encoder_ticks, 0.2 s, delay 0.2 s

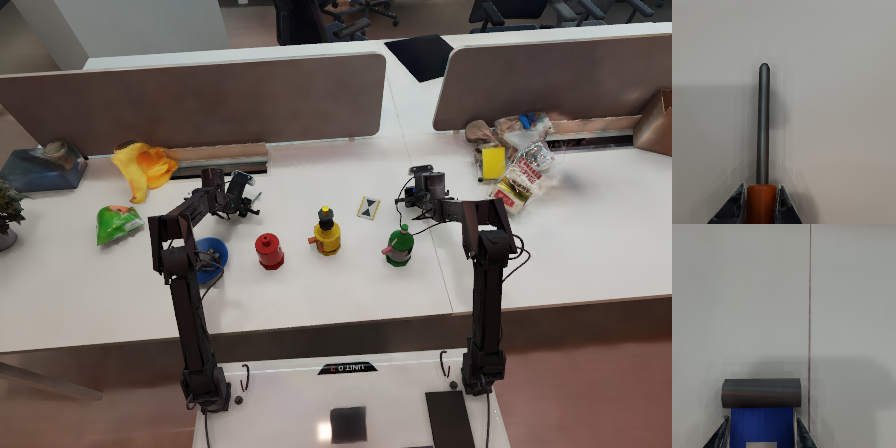R joints 4 126 78 11 -2 -1, 576 -269 12, 77 8 -64, 9 -100 -1, 29. L joints 3 131 97 -22 18 28, 562 280 16, 51 -29 -81, -50 -87 0, 14. Camera -153 14 913, 57 -2 -82, -6 -100 -2
2090,3485,2941,2171,2023,2035,29,2087,3539,3155,1795,2257,2366,14

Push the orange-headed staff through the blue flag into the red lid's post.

2090,3485,2941,2171,2023,2035,0,2087,3537,3150,1797,2257,2366,0
